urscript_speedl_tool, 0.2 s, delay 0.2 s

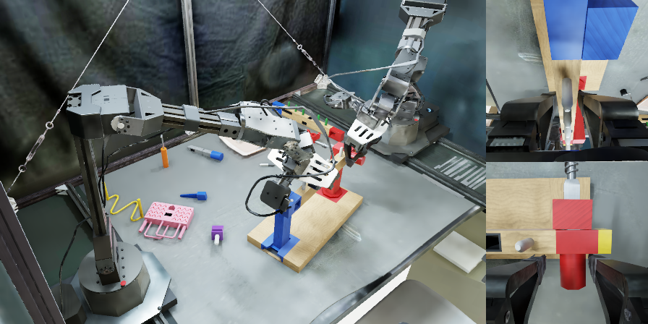R 272 598 809, -22 96 16, 65 2 76, 40. L 160 593 712, 32 86 39, -76 -2 65, 20. Camera 755, 0 60 80, 100 0 0

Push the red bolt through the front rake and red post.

speedl(in_tool([0.000, 0.000, 0.000, 0.00, 0.00, 0.00]), a=5) # right
rq_move(92) # right
speedl(in_tool([-0.002, -0.002, -0.002, -0.01, 0.00, -0.01]), a=5) # left
rq_move(255) # left
